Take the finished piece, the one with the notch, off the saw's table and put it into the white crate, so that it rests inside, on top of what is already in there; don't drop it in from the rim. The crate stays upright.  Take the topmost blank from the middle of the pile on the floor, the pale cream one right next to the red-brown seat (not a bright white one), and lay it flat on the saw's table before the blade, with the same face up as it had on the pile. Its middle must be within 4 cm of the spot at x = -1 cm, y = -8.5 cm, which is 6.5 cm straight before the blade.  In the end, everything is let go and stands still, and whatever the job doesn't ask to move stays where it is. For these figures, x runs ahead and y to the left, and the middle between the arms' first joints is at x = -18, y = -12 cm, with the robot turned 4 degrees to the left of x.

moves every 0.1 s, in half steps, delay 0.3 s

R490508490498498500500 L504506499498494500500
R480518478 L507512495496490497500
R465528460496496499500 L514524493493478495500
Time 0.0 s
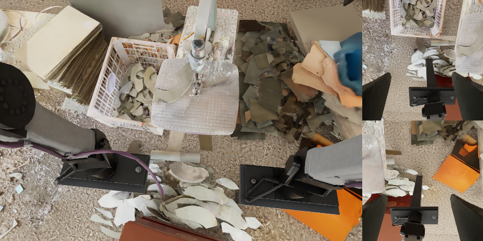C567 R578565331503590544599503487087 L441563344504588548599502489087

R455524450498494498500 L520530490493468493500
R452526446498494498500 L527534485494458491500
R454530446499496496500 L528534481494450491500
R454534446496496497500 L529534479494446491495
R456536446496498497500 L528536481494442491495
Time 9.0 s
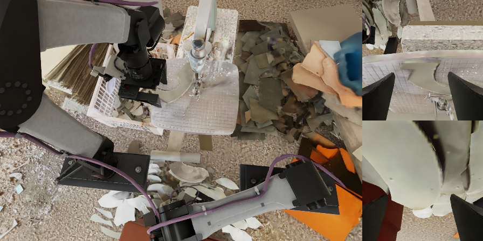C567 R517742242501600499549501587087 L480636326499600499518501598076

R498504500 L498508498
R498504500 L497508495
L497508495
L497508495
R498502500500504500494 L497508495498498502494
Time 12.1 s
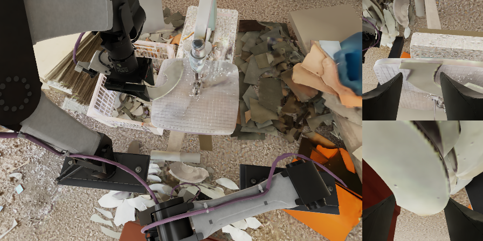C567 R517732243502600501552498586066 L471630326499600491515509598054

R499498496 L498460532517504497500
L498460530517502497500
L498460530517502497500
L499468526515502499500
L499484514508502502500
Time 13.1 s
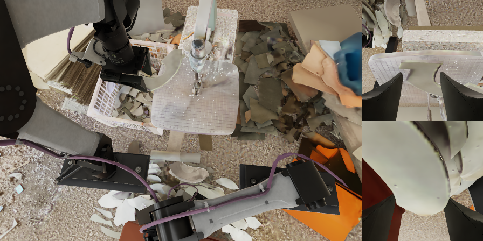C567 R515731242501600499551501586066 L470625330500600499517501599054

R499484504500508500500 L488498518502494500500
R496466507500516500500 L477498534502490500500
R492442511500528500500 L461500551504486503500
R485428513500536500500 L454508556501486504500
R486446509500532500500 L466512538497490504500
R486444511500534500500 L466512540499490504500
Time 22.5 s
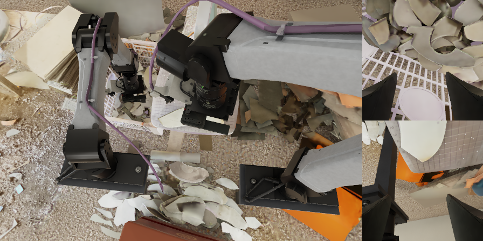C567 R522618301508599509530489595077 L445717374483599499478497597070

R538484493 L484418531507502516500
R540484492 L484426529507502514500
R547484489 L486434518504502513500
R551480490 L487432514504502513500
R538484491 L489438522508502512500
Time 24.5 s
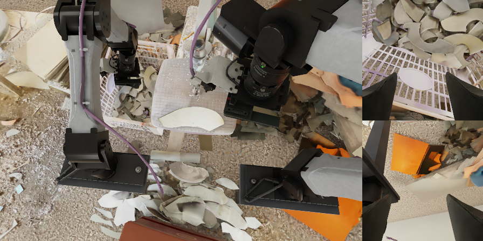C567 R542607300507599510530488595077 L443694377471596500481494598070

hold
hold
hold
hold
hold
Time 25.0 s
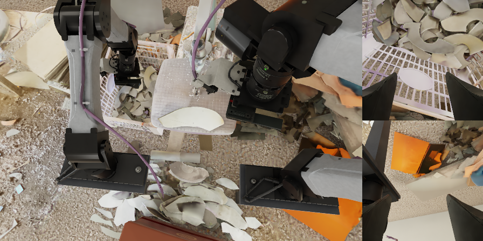C567 R542607299507599510530488595077 L443694377471596500481494598070

hold
hold
hold
hold
hold
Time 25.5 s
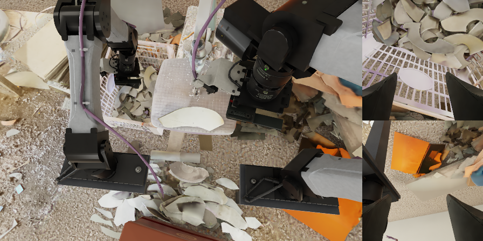C567 R542607299508599510530488595077 L443694377471596500481494598070

hold
hold
hold
hold
hold
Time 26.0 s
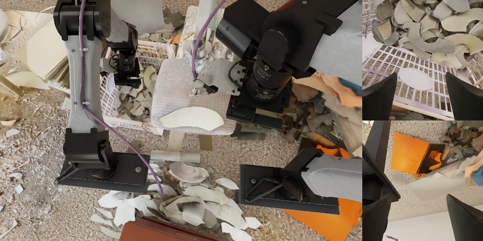C567 R542607299508599510530488595077 L443694377471596500481494598070

done
